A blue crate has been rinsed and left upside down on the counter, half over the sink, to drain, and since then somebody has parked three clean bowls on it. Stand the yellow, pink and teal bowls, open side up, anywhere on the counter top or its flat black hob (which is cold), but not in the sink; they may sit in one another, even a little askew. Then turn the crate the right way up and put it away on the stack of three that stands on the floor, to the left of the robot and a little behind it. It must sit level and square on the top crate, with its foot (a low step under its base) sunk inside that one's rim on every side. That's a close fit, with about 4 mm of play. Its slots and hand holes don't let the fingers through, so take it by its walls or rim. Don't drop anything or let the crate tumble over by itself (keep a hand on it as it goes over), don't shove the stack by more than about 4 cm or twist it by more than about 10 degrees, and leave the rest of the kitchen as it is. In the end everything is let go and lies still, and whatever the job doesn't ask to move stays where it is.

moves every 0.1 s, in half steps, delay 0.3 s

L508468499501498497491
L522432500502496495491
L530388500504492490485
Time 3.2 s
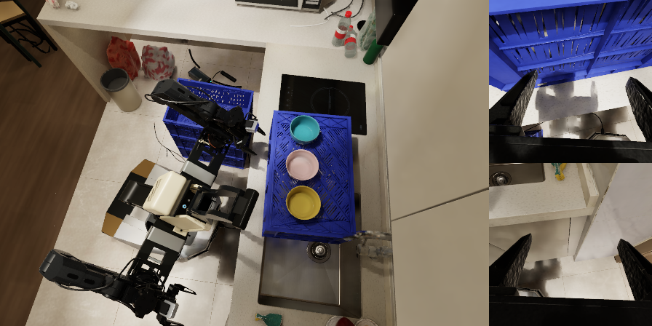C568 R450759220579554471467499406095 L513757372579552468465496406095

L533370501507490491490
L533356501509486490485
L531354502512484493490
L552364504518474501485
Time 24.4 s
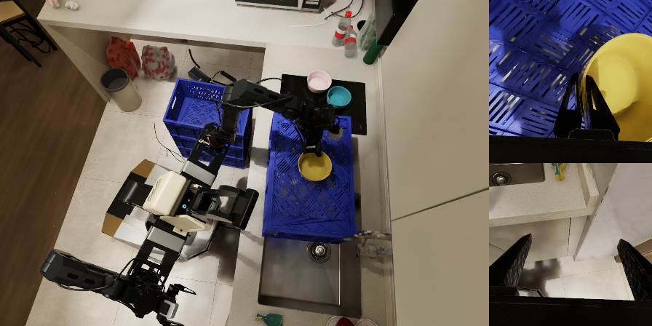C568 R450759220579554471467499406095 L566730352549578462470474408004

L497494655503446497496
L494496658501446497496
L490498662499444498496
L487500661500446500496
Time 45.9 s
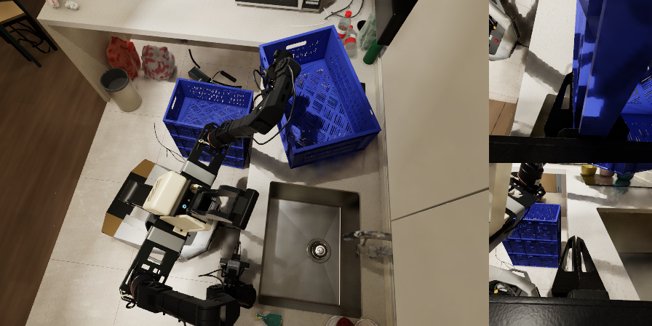C568 R491771277519504598598500481000 L527736409511599505596488526015

L422492593503458492490
L415494587505458491490
L409494583505460491490
L403498573503460492490
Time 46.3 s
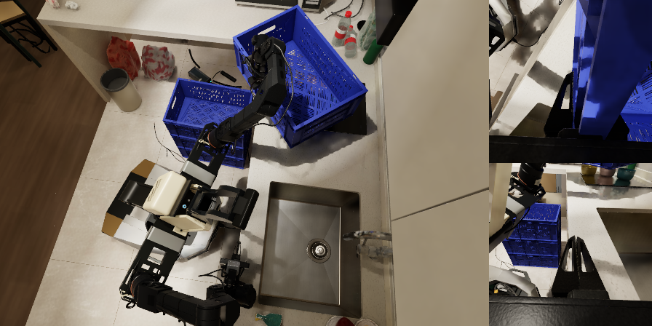C568 R491771277519504598598500481000 L514736426508599507586490550015

L398500568501462493490
L394502562502464495490
L392504558504464494490
L387508551505466496490
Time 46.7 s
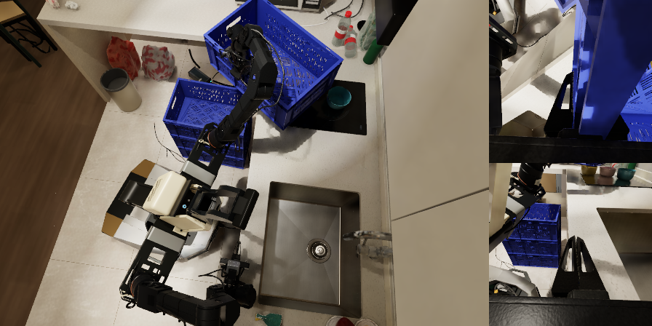C568 R491771277519504598598500481000 L494736438504600507570492571015

L385510546503466497490
L384512539503468497490
L385516537503468497490
L391522535505472496490
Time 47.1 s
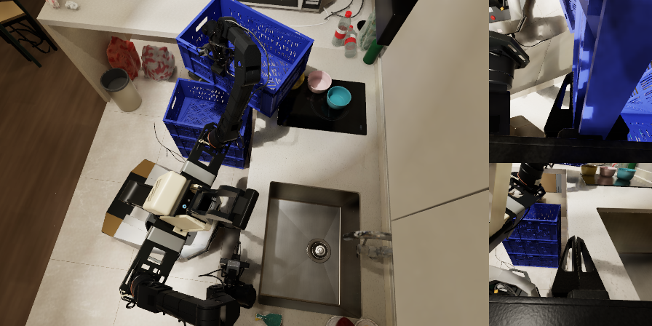C568 R491771277519504598598500481000 L473739446500600504554497584015

L395526535506474498490
L409538531506476498490
L421546529506478498490
L439560525507484497490
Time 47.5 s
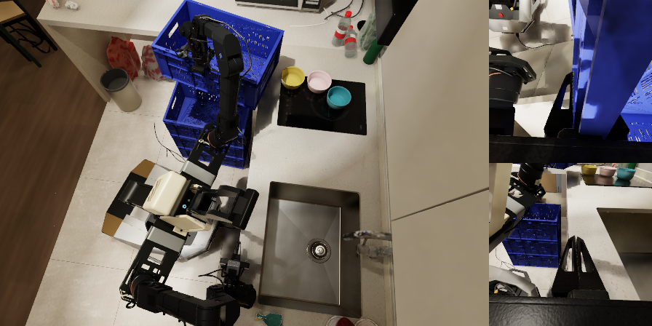C568 R491771277519504598598500481000 L451744450498600499537502593015

L455570521507486497490
L475582517507490497490
L485588515509492496490
L497598514509496496490
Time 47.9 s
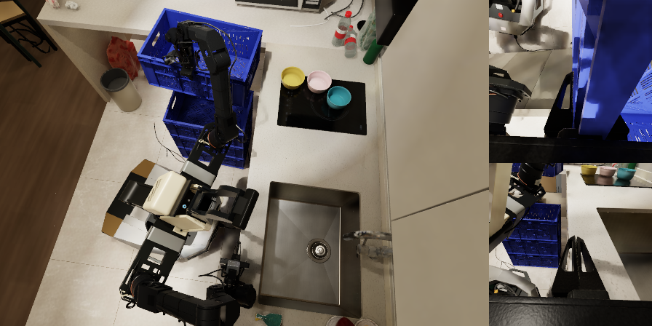C568 R491771277519504598598500481000 L437756453497600496526504597015

L506602515511498495490
L512606512511498495490
L512606512510500494490
L510600513510500494490
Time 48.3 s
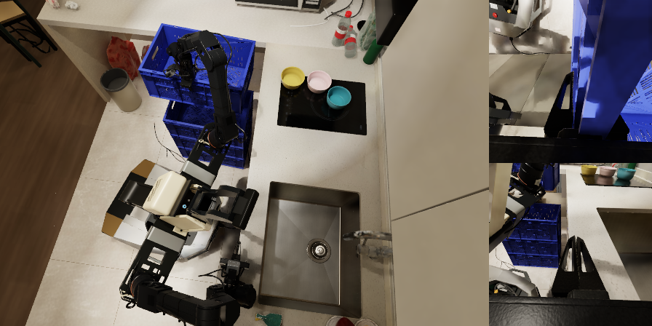C568 R491771277519504598598500481000 L434777453497600495521505598015

L510598513511498495490
L508586514513498495490
L505576513513500495490
L504558514513500495490
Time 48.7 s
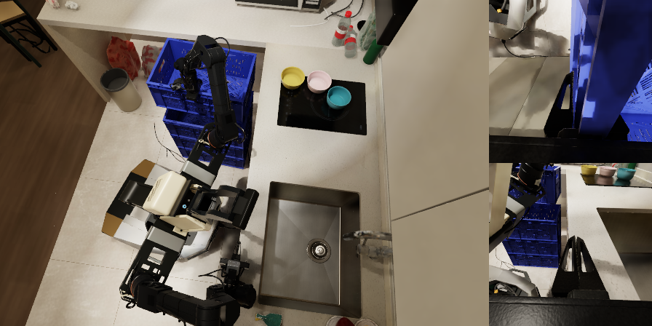C568 R491771277519504598598500481000 L436799452498600496522504598015

L502546516511498495490
L501526519509498496490
L500514522511498495490
L499502524511500495490
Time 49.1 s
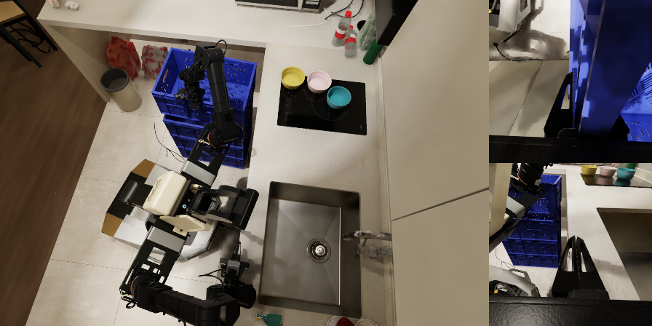C568 R491771277519504598598500481000 L437814450499600497521503598015

L498492527514500496490
L499488529514500496490
L498486531514500498490
L498486531513500499490
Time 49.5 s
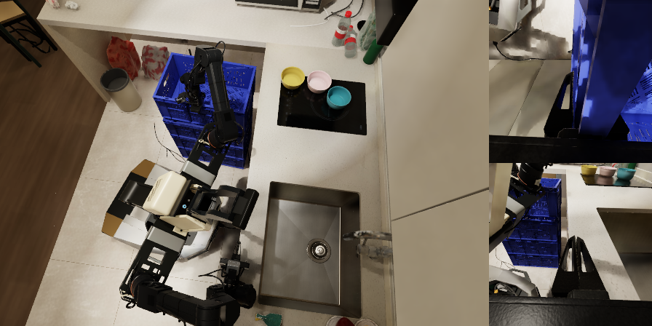C568 R491771277519504598598500481000 L437819449500600496521504598015

L498484531512500497490
L499484529512500497490
L499486529512500497490
L497486529514500498490
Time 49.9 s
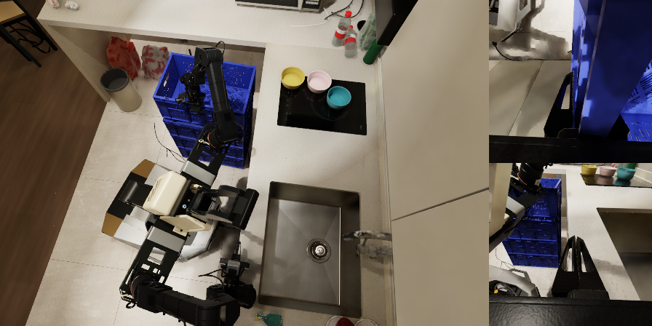C568 R491771277519504598598500481000 L437819449500600496521504598015

L497486529514500498490
L497486529512500497490
L499484529512500497490
L499484529512500497490
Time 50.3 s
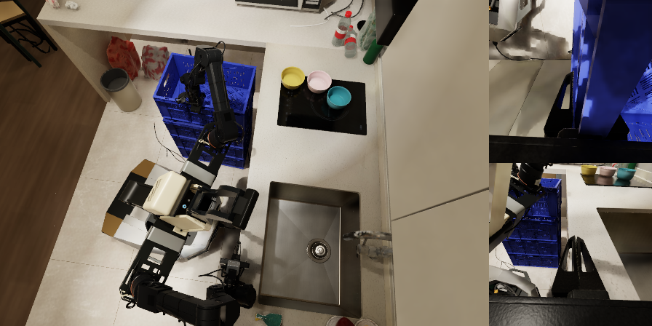C568 R491771277519504598598500481000 L437819449500600496521504598015

L497486529514500498490
L497486529514500498490
L494494528516500498490
L489502526521500498490
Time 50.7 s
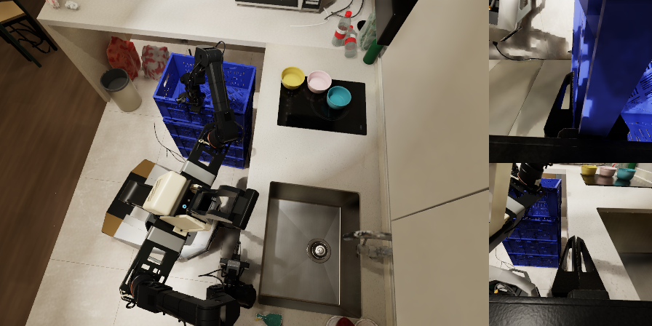C568 R491771277519504598598500481000 L437819449500600496521504598015

L486508523523500499490
L487510521523500499490
L491502521518498497490
L497492523516498496490
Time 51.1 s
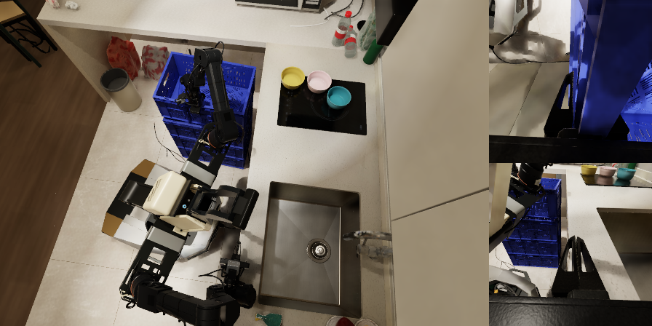C568 R491771277519504598598500481000 L436821449499600500522500598015

L498486527514500496490
L498484531514500496490
L497484534514500498490
L497484534514500498490
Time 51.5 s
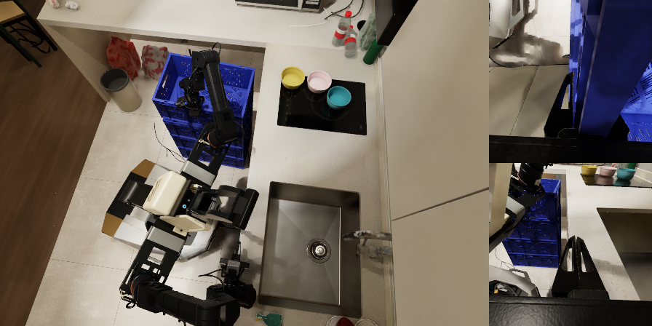C568 R491771277519504598598500481000 L435823448499600503521497598015

L497484534514502498490
L497484534514502498490
L497484534514500498490
L497484534514500498490
L497484534514502498490
L497484534514500498490
L497484534514500498490
L497488529514500496490
L498492527512500497490
L499494524511500495490
L498496522511500495490
L498496522511500495490
L498496522511498495490
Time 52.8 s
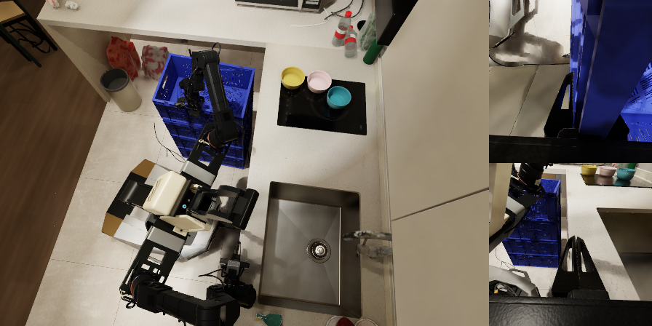C568 R491771277519504598598500481000 L435824447499600502521498598015

L502508510505498496490
L507518495499498498490
L506514498
L504506500
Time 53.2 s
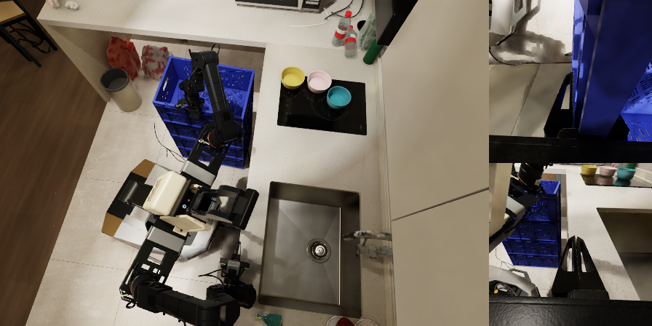C568 R491771277519504598598500481000 L436825446500600501520499598015

L503506503
L503504503
L504504505
L504504505
L503506503
L503506503
L503504503
L503504503
L503504503
L503506503
L503506503
L503500503501498497522
L503496503501498497522
L504500490497498497534
L509502475490496496520
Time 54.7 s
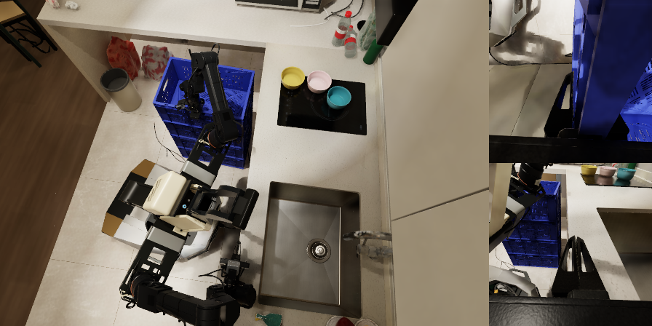C568 R491771277519504598598500481000 L435826446500600501520499598017

L512488471488496496518
L510470472488496496510
L507440486492496497505
L506418493497496497500
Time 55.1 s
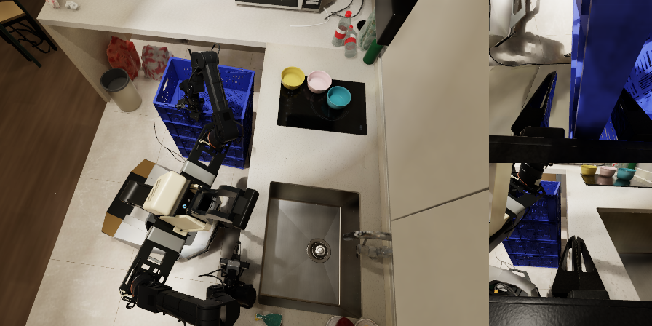C568 R491771277519504598598500481000 L436826446500600501521500598054

L504406500
L502402506
L504416505
L503430503
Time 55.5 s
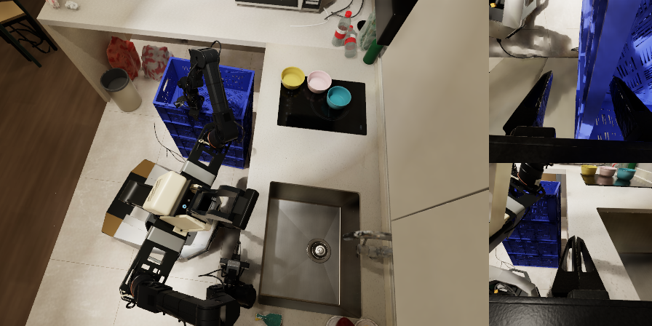C568 R491771277519504598598500481000 L437817442502600496520504598061

L504462498
L503486497
L506498493
L507502491494498496500
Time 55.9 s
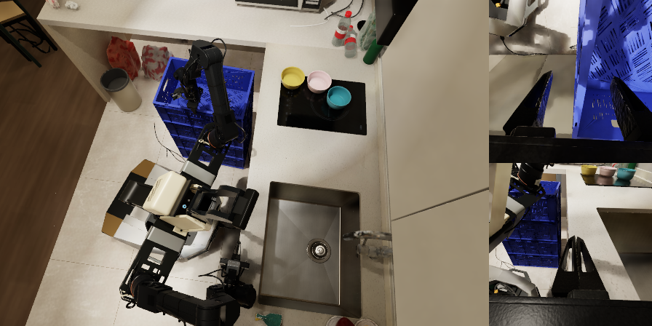C568 R491771277519504598598500481000 L437800444501600497520502598061

L507504491494498496500
L505504491496498495500
L507504491496496495500
L507504491497496497500
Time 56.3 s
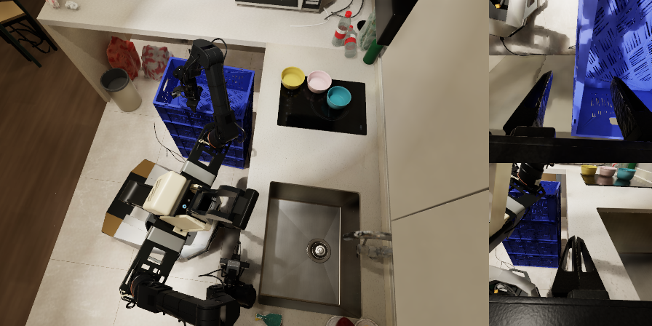C568 R491771277519504598598500481000 L437799444500600498520502598061

L506504489495496498500
L507504491496496495500
L507504491496496495500
L507504491496498495500
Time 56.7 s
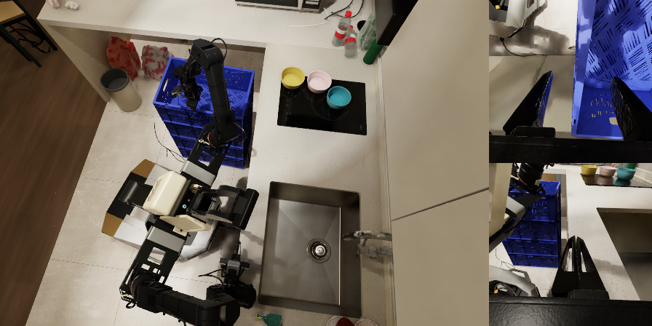C568 R491771277519504598598500481000 L436799445500600498521502598061

L508504488494498496500
L506504489494496496500
L507504491497496497500
L507504491
L507504491496496495500
L509504490496496495500
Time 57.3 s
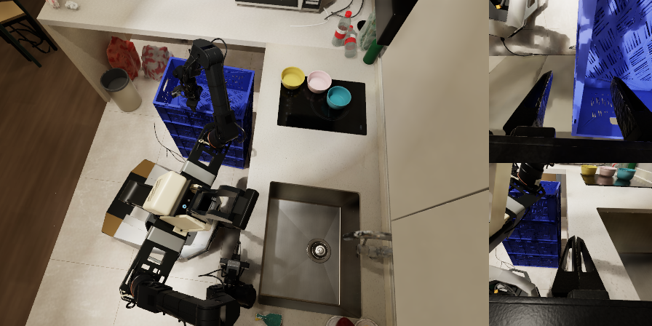C568 R491771277519504598598500481000 L436799445500600498521502598061

L507504491496496495500
L507504491496496495500
L507504491496496495500
L508504488494496496500
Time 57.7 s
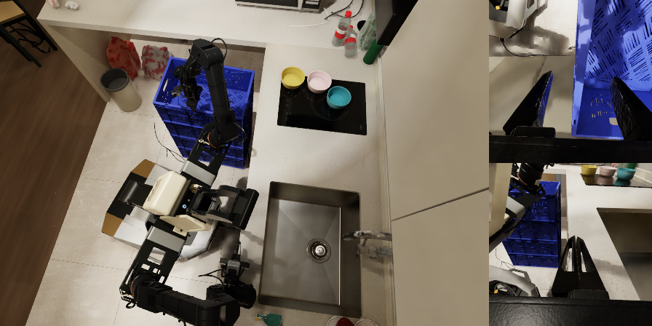C568 R491771277519504598598500481000 L436799445500600498521502598061

L508504488494496496500
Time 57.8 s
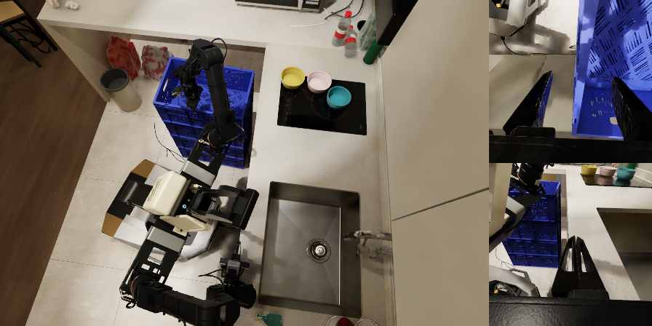C568 R491771277519504598598500481000 L437799444501600497520503598061

done
